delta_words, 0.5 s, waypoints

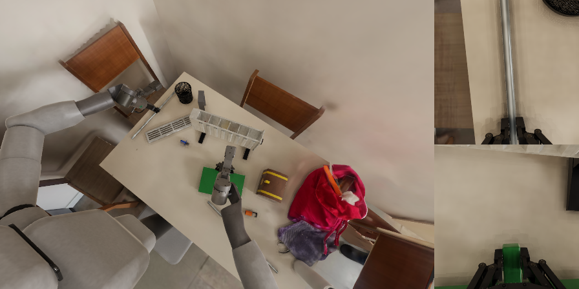R 43 825 125, 12 85 51, 98 -1 -21, 20. L -342 859 448, 19 95 26, 81 0 -59, 8. Camera 871, 0 96 27, 100 0 0

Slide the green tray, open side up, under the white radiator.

R left 12 up 85 away 31 tipaway 34 cw 4 tipright 8 close 7 L left 2 down 3 near 2 tipaway 0 close 8
